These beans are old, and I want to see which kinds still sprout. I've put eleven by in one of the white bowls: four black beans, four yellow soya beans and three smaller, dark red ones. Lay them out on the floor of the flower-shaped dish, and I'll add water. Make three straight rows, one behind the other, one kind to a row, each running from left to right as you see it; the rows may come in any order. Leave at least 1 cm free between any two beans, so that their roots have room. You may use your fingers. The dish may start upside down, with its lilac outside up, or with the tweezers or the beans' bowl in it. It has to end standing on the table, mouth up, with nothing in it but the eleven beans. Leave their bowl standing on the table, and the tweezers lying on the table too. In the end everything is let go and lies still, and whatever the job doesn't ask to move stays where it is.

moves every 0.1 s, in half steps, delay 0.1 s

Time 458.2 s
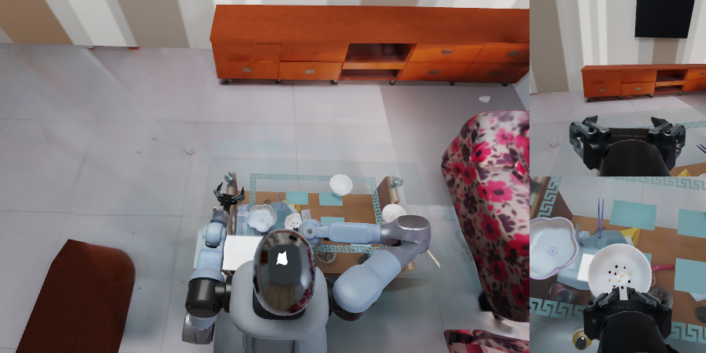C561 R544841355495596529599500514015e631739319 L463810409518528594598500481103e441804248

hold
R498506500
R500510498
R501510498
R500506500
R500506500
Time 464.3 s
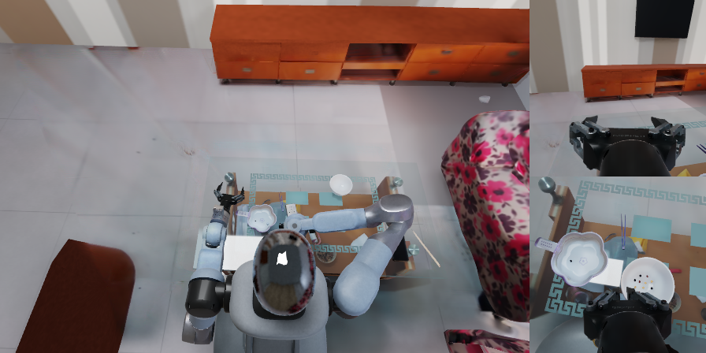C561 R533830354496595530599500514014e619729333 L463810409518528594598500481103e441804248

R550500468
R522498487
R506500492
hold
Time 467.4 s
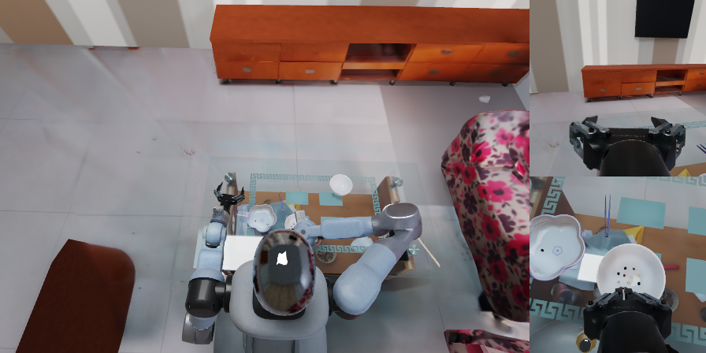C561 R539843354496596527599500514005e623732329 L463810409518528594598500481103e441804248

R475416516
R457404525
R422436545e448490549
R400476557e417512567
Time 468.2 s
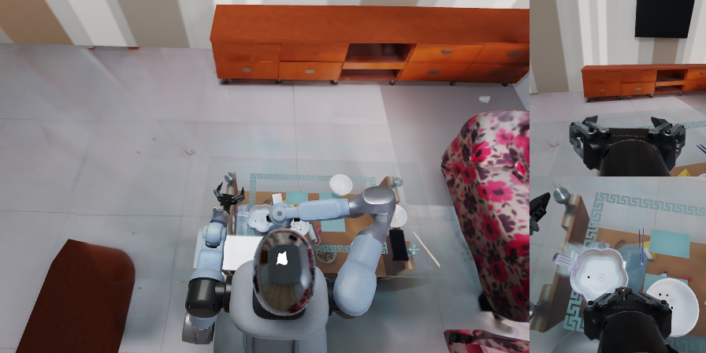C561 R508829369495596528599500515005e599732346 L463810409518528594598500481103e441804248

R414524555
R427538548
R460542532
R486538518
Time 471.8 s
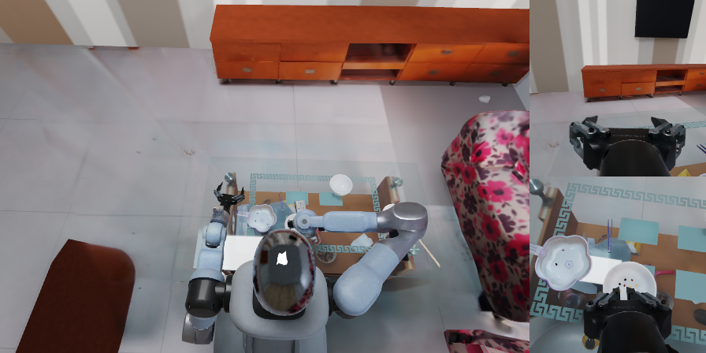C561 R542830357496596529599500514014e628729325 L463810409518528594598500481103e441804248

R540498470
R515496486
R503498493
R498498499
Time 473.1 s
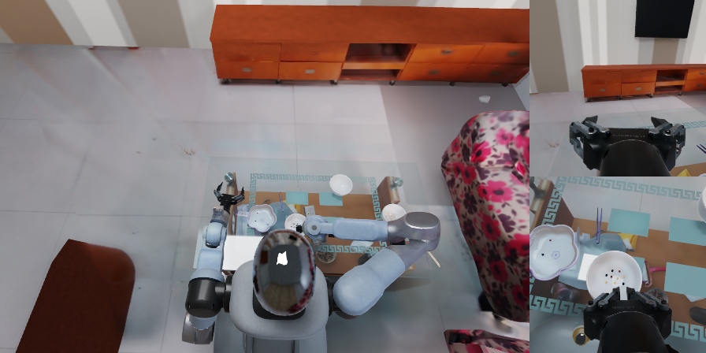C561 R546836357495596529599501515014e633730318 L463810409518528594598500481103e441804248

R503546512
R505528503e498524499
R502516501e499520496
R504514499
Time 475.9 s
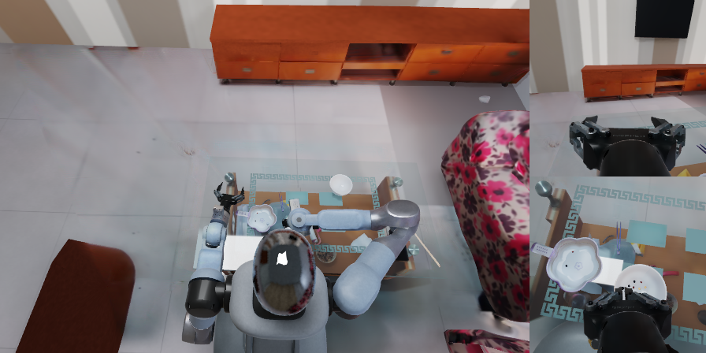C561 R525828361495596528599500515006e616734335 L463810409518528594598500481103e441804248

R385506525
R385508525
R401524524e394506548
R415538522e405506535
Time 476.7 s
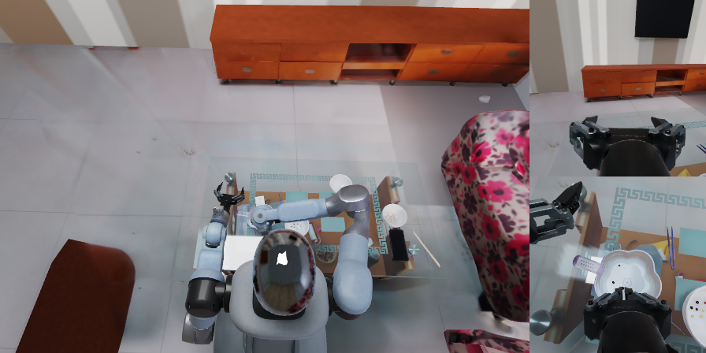C561 R496838367496596528599500514006e586740350 L463810409518528594598500481103e441804248

R496498501
R496498499
R496498499
hold
hold
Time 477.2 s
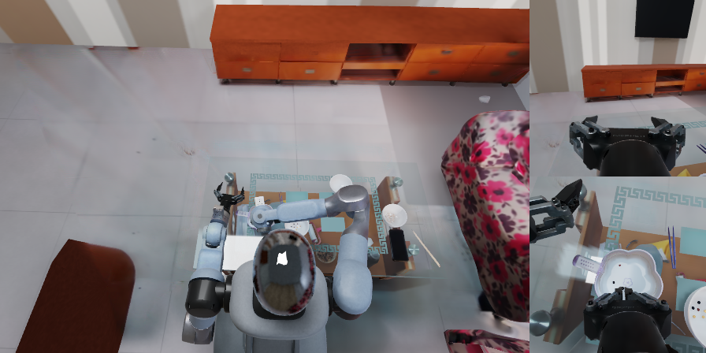C561 R495838367496596528599500514006e585741350 L463810409518528594598500481103e441804248

hold
R498520509
R497542515
R504544509
R505530503
R500516502
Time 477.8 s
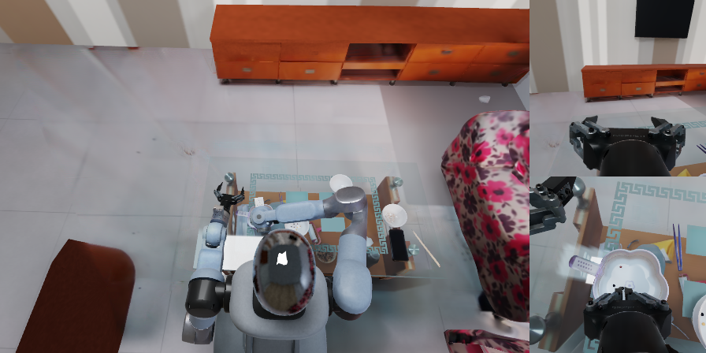C561 R495844370495596529599501515006e584744349 L463810409518528594598500481103e441804248

R502512500
R502506500500500500514
R502504500500500500508e495490503
R502502501500500500505e495490503
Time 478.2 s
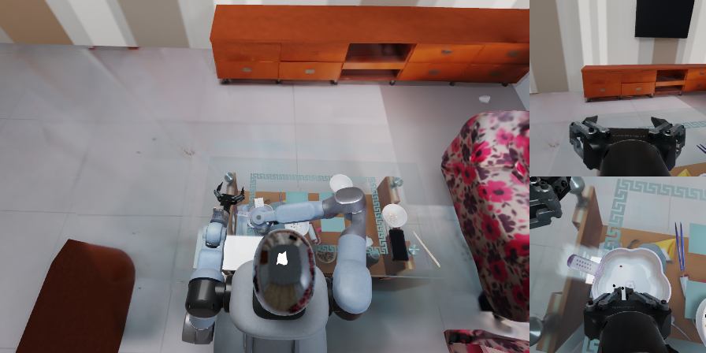C561 R495846369495596528599501514014e584744349 L463810409518528594598500481103e441804248

hold
hold
hold
R502468501
R502438501
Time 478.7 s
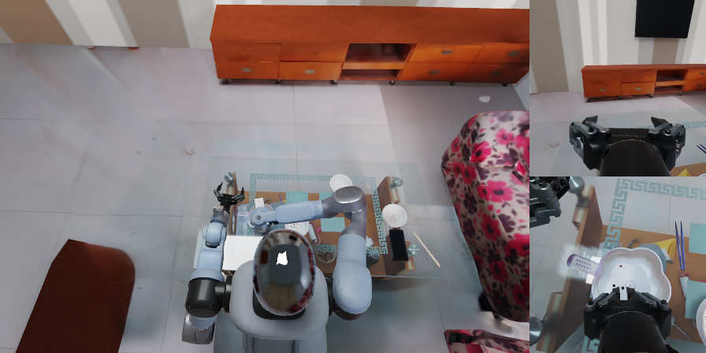C561 R495844369496596528599500514014e585741350 L463810409518528594598500481103e441804248

R525414492
R555410479
R589444467
R605480457
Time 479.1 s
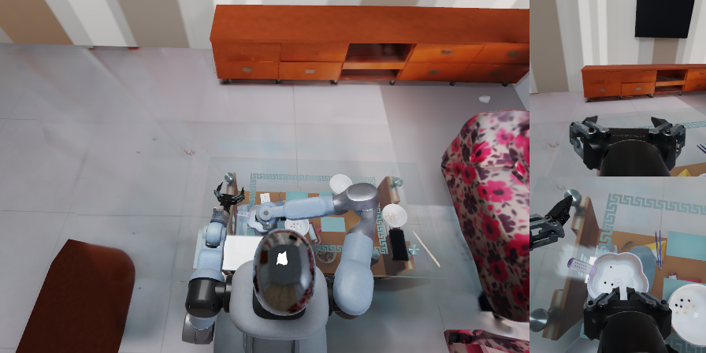C561 R506829367495595529599501514014e597734346 L463810409518528594598500481103e441804248

R619502447
R615502446
R609502449
R602502453
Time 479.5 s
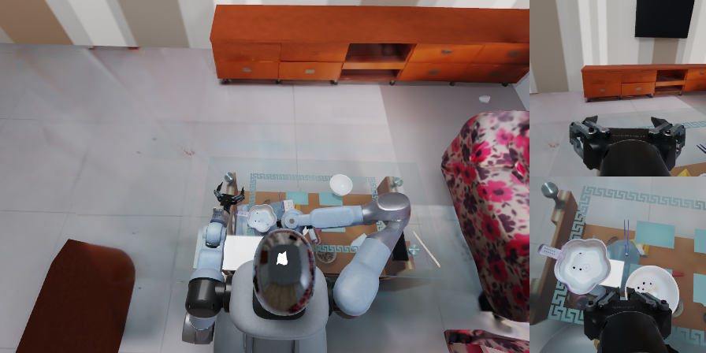C561 R531829358495596529599500514014e618729334 L463810409518528594598500481103e441804248

R574500464
R547500474
R520500487
R505500495
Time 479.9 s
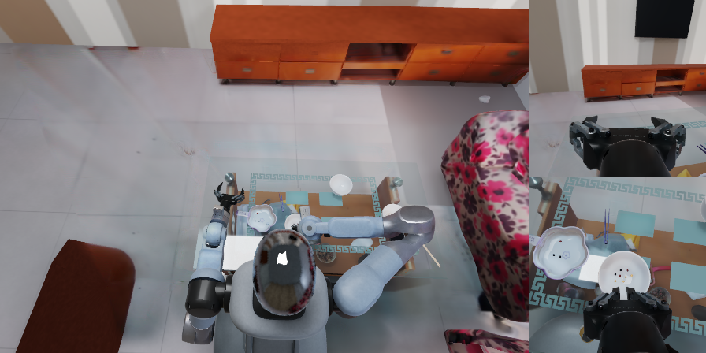C561 R542830353495596529599500514014e629727323 L463810409518528594598500481103e441804248

hold
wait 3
R498522509
R496548519
R503564522
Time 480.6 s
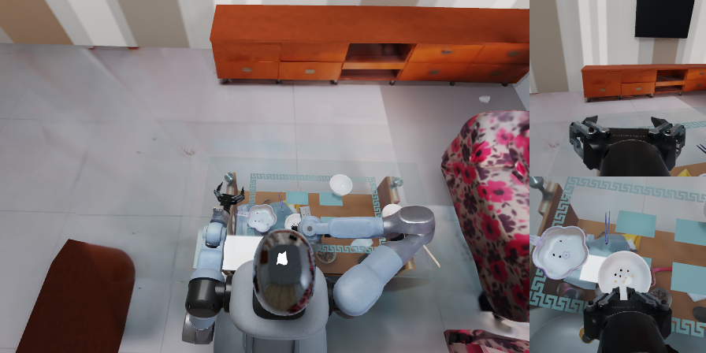C561 R541834355494595529599501515014e629728324 L463810409518528594598500481103e441804248

R503566522
R505548513
R505530503e496524499
R502518501e500520498
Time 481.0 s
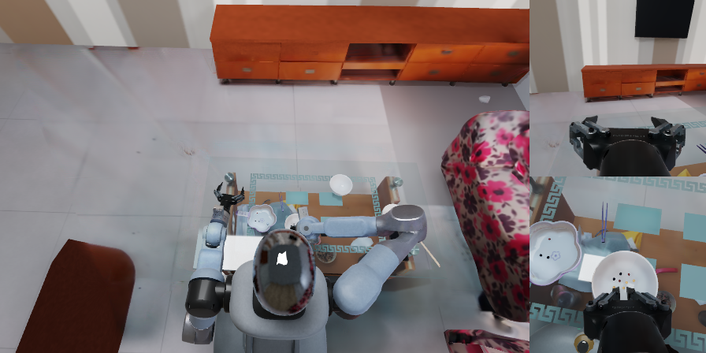C561 R541843358495596529599501515014e626733326 L463810409518528594598500481103e441804248

R504514499
R504508501
R502504500
hold
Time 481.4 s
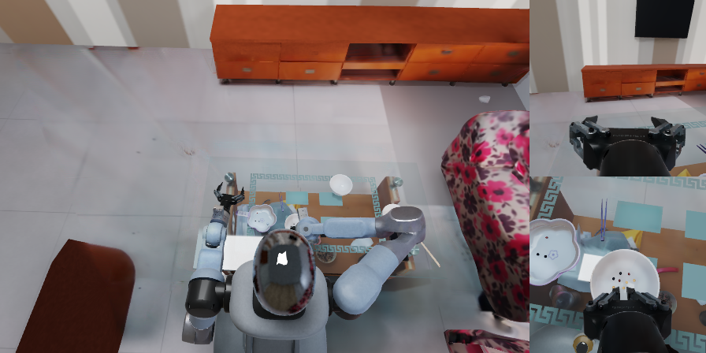C561 R541844358495596529599501515014e626734325 L463810409518528594598500481103e441804248

hold
R502502501500502498491
R500502500500502498491
R500502500500500500495
hold
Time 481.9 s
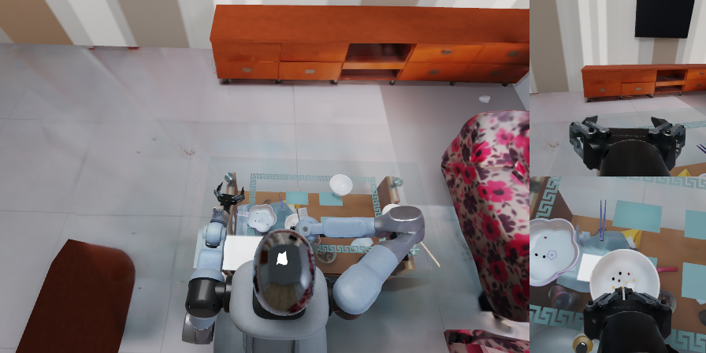C561 R541845358495596529599500514005e626735326 L463810409518528594598500481103e441804248

hold
hold
R500472500500500500506
R500442498
R472412511
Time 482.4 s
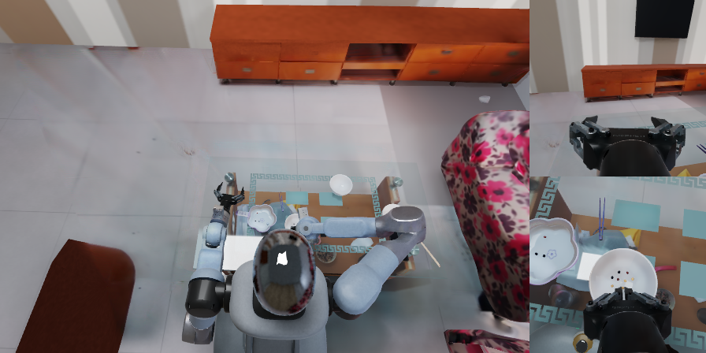C561 R542840357496596528599500514005e625733327 L463810409518528594598500481103e441804248

R450402516
R410436530
R388478537e408520579
R384502538e393528579
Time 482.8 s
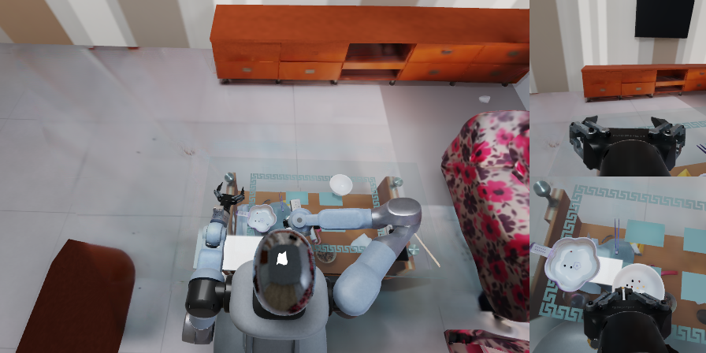C561 R526827362496596528599500515005e616730335 L463810409518528594598500481103e441804248

R386506539
R386506539
R386508539
R402524536
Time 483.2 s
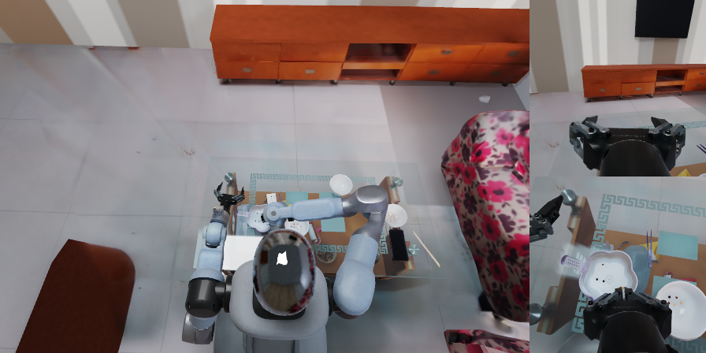C561 R502829368495596528599500515005e594735347 L463810409518528594598500481103e441804248

R416538534
R452544524
R480540513
R499524506
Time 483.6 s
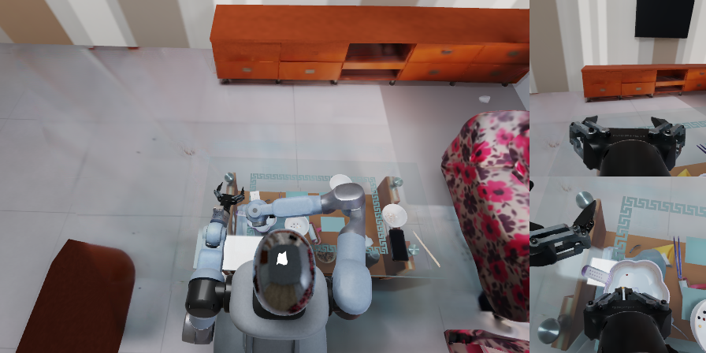C561 R491837373496596529599500514005e581740351 L463810409518528594598500481103e441804248

R498506500
hold
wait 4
R496520509
R495542515
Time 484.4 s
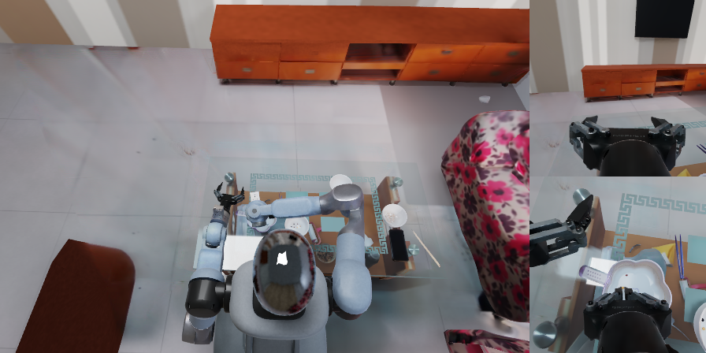C561 R490839374495596529599501515005e580742351 L463810409518528594598500481103e441804248

R502544510
R505530503
R502516500
R502512500
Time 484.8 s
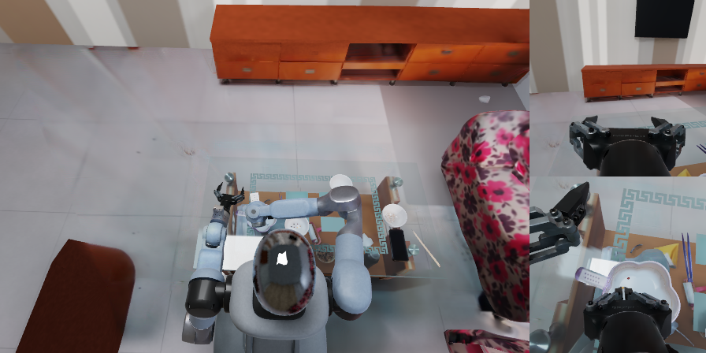C561 R490845375495596529599500514005e579744351 L463810409518528594598500481103e441804248

R500506500500500500514
R500504500500500500509
R500502498500500500505
hold
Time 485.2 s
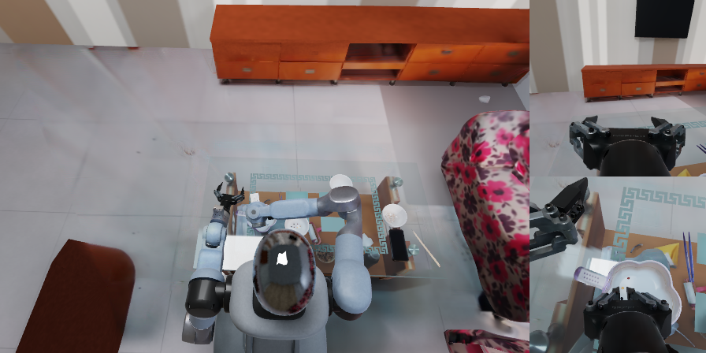C561 R490846375495596529599501514014e579744351 L463810409518528594598500481103e441804248

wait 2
R502470500
R502436500
R526410490
R556406474
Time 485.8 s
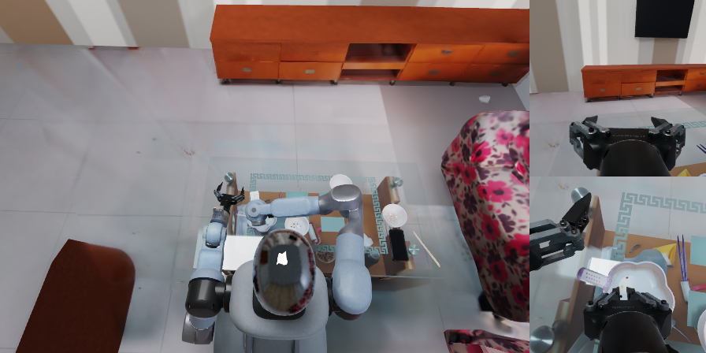C561 R492836374496596529599500514014e584740350 L463810409518528594598500481103e441804248

R588444456
R604480444
R618502433
R614500434
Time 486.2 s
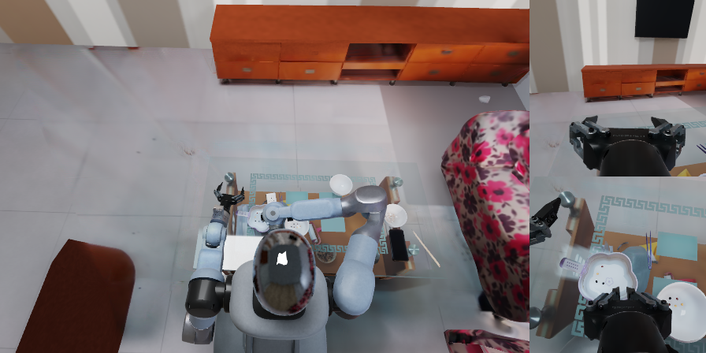C561 R514829365496596529599500514014e603733343 L463810409518528594598500481103e441804248

R607500440e600470437
R601500441e594470430
R574498458
R548498468
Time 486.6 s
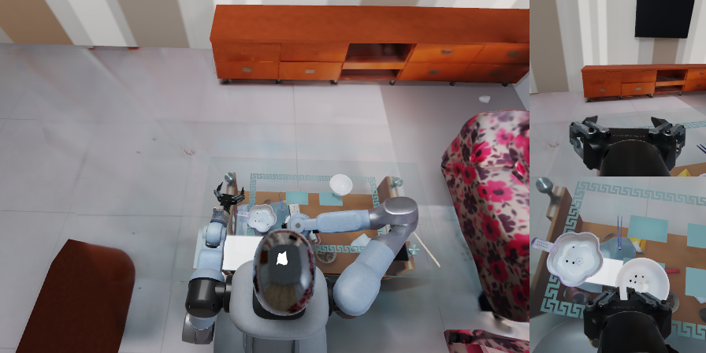C561 R534830354496596529599500514014e621729331 L463810409518528594598500481103e441804248

R519496485
R505498495
hold
hold
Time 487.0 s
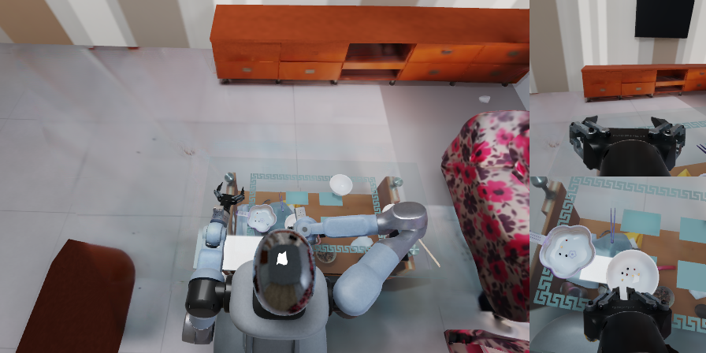C561 R537830352495596529599500514014e625729328 L463810409518528594598500481103e441804248

R499522513
R498546525
R504560524
R503560522
R503544512
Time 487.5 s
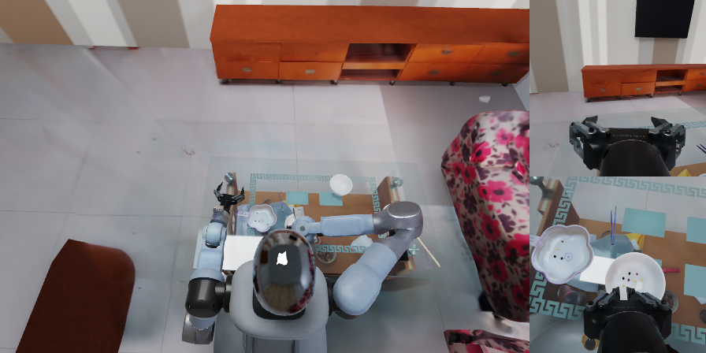C561 R536840357495595529599501515014e623732329 L463810409518528594598500481103e441804248

R505526503
R502514500
R500512500
R500508500
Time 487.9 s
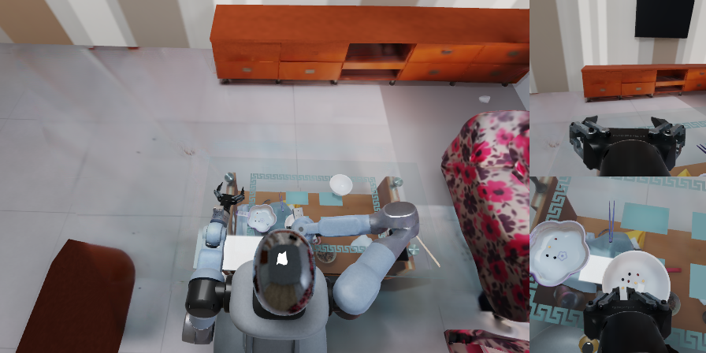C561 R536844358495596529599501515014e622734330 L463810409518528594598500481103e441804248

R502504500
hold
hold
R500502500498500500491
R500502500498500500491
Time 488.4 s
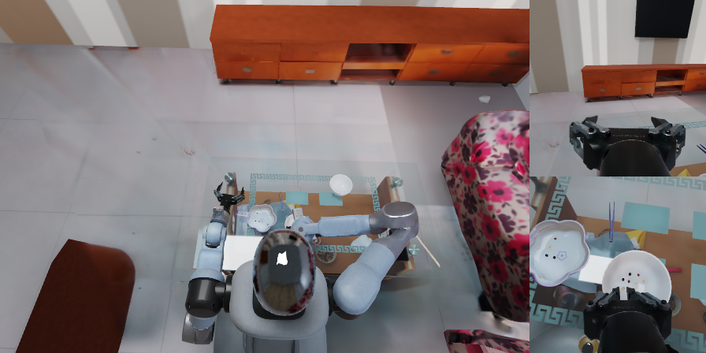C561 R536844357495596529599501515010e622735330 L463810409518528594598500481103e441804248

R502502501500502498495
hold
hold
hold
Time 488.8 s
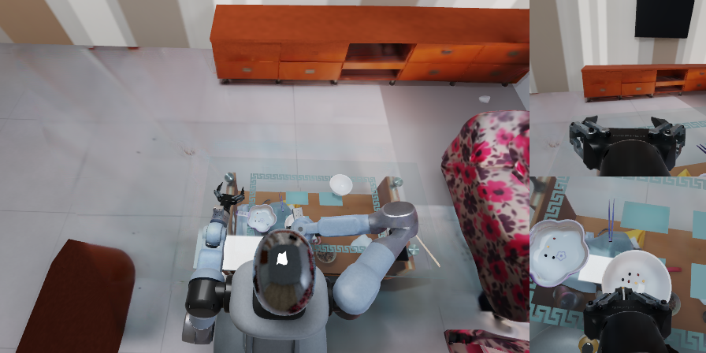C561 R536843357496596528599500514005e622733330 L463810409518528594598500481103e441804248

R500470500500500500506
R500440500
R471414515
R443406522
R406442537
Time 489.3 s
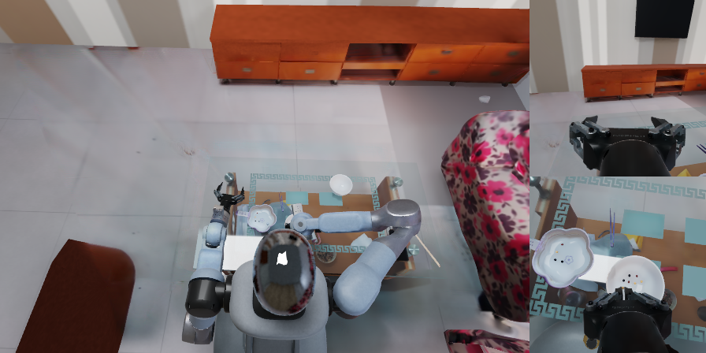C561 R531830359496596527599500513005e617731334 L463810409518528594598500481103e441804248

R387484545
R386508548
R389510551
R400524546
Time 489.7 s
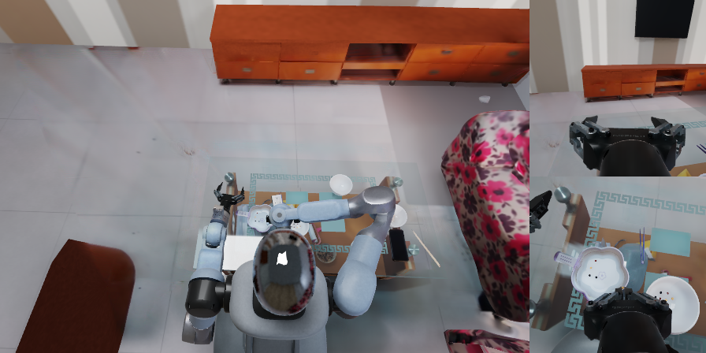C561 R507829367495596528599500515005e599732346 L463810409518528594598500481103e441804248

R414538543
R451544528
R483542514
R499526506
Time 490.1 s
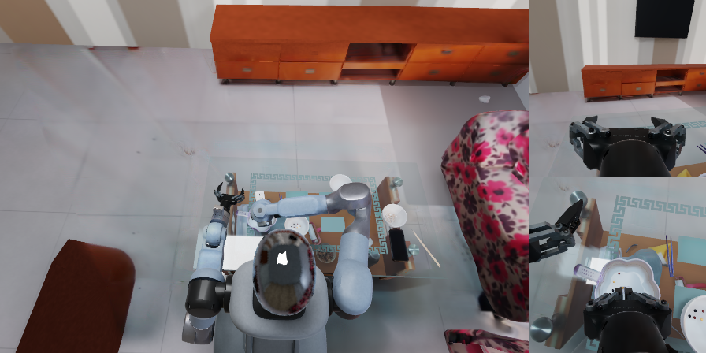C561 R496837373495596529599500514005e585737351 L463810409518528594598500481103e441804248

R498508500
hold
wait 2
R498520509
R498542517
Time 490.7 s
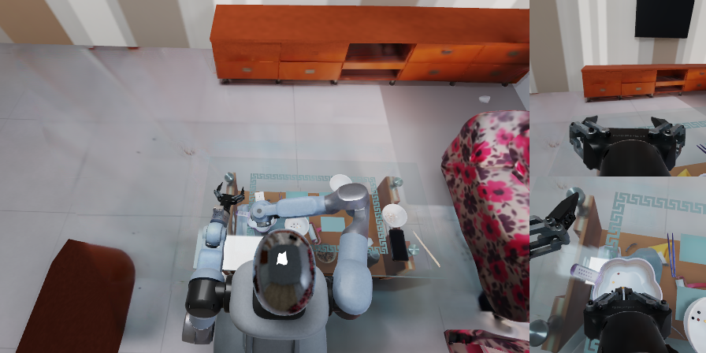C561 R495839374495596529599501514005e584739350 L463810409518528594598500481103e441804248

R502542510
R503528503
R500516500
R501512498
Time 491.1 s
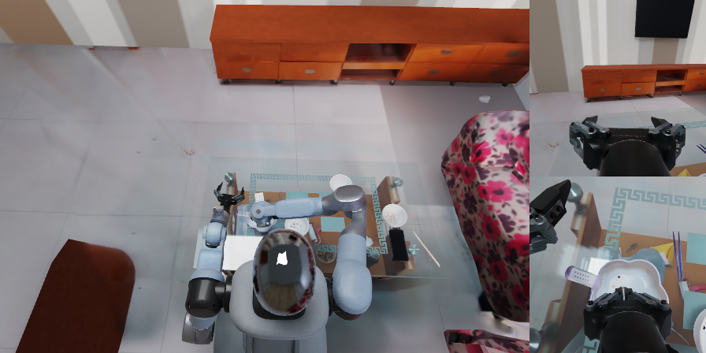C561 R495845375496596529599500514005e583742350 L463810409518528594598500481103e441804248

R500504500500500500514
R500502500500500500509
R500502500500500500505
hold
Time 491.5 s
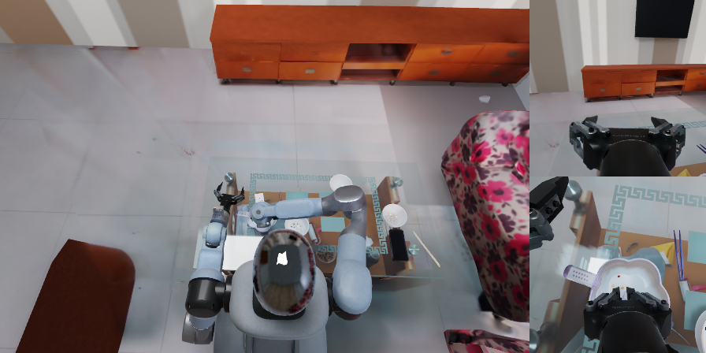C561 R495846375496596529599500514014e583742350 L463810409518528594598500481103e441804248

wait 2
R500468500
R500436500
R527410492
R558406478
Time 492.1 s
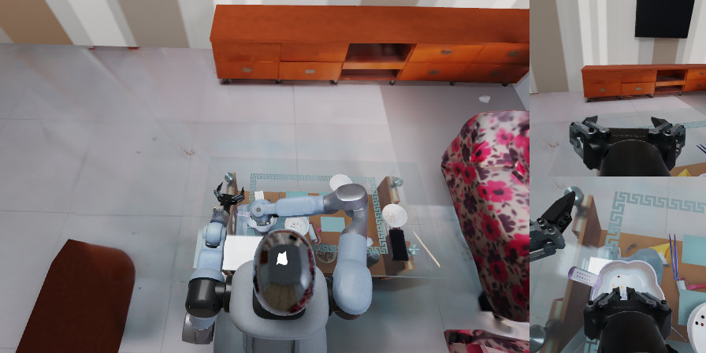C561 R497836374496596528599500514014e589737349 L463810409518528594598500481103e441804248

R592444464
R608480454
R620502443
R616498444
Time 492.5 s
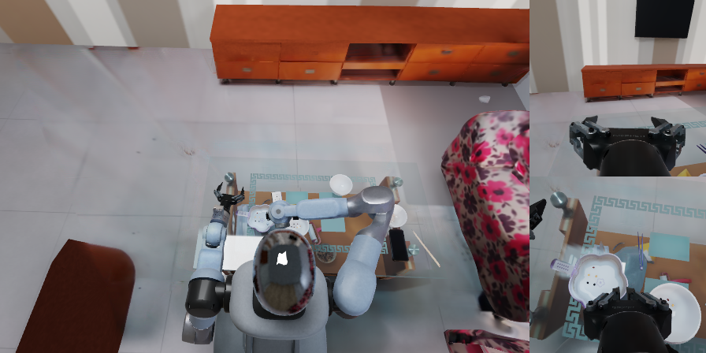C561 R520829367496596529599500513014e608731340 L463810409518528594598500481103e441804248

R611498447
R605500450
R573500462
R549498472
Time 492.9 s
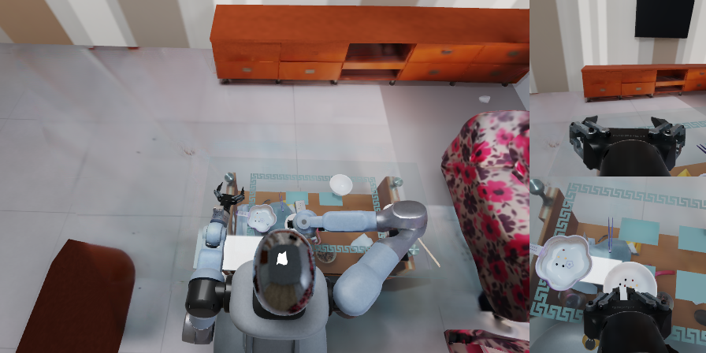C561 R541830358496596529599500514014e626727327 L463810409518528594598500481103e441804248

R520496487
R507498494
Re503506495
hold
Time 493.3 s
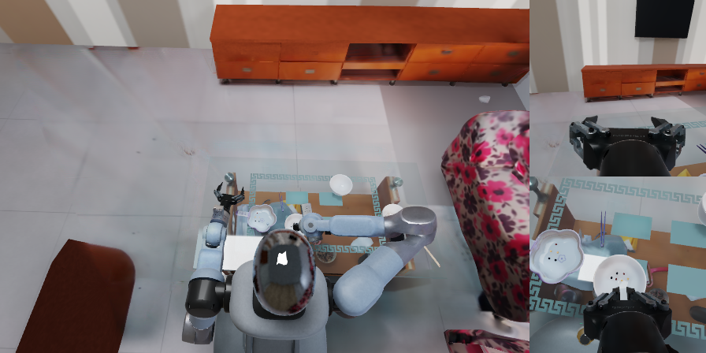C561 R543830357496596529599500514014e630727322 L463810409518528594598500481103e441804248

hold
hold
hold
hold
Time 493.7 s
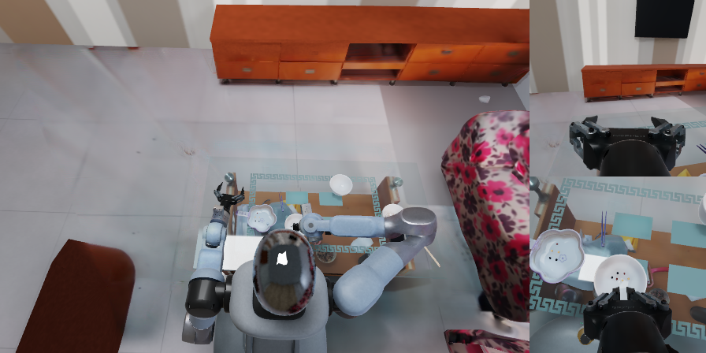C561 R543830356496596529599500514014e630728322 L463810409518528594598500481103e441804248

hold
R498524511
R497548521
R499564521
R501566520
R502548510
